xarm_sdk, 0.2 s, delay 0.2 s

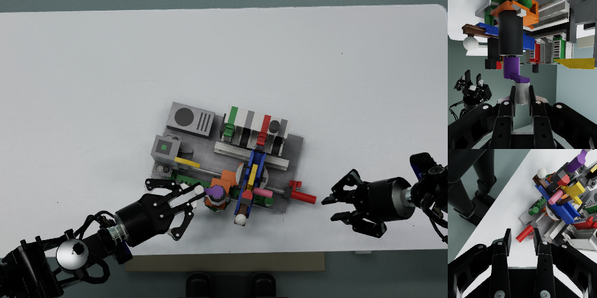R 289 -189 170, -3 59 -80, 82 47 32, 35. L 326 78 171, 47 -84 -26, 87 49 0, 19. Camera 186 27 1243, 21 0 -98, -1 -100 0
right.set_servo_cartesian([289.1, -188.8, 170.1, 158.1, -30.0, 131.2])
right.set_gripper_position(341)
left.set_servo_cartesian([325.8, 78.5, 171.0, 179.4, 75.2, 118.5])
left.set_gripper_position(182)

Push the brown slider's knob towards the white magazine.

right.set_servo_cartesian([273.8, -138.0, 146.7, 154.8, -48.0, 115.6])
right.set_gripper_position(343)
left.set_servo_cartesian([325.8, 78.4, 171.1, 179.3, 75.3, 118.5])
left.set_gripper_position(0)
